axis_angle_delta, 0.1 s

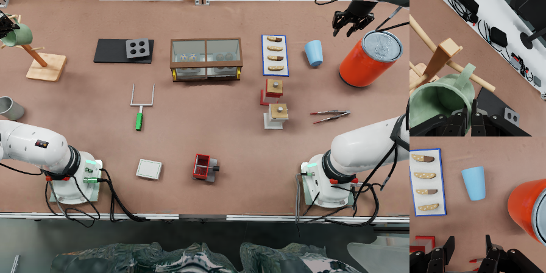R 498 -560 278, 0 1 -100, -7 -100 -1, 50. L 483 722 318, 68 -17 -71, 38 -74 55, 8. Camera -234 -27 1034, 36 1 -93, 1 -100 -1

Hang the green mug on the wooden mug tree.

right position: 0.0 0.0 0.0; rotation: -0.97 0.22 0.10 0.1; gripper: 5.0
left position: 0.4 0.2 -0.6; rotation: 0.79 -0.22 -0.57 1.4; gripper: 0.0
